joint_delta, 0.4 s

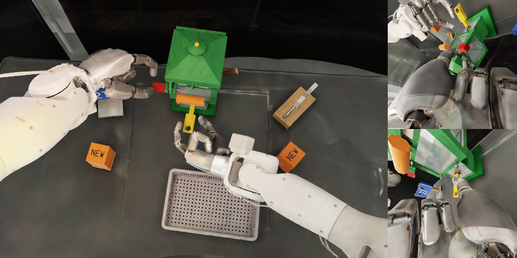R joints 61 -34 -1 81 129 -12 -16, 525 23 101, 95 31 -7, 31 -95 -10, 42, tips -52 -68 200, -49 -120 200, -25 -77 96, -5 -80 91, 13 -87 82. L joints 112 -31 -54 70 -34 -12 24, 585 115 208, 0 -64 -77, 100 -7 6, 29, tips -45 76 196, -44 113 195, -25 77 98, -4 79 93, 14 85 83. Camera 237 13 950, 30 0 -95, 1 -100 0

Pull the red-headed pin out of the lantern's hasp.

R500500500500500500500503t500499500i500501500 L483512501496497480495506t499498501i499502501
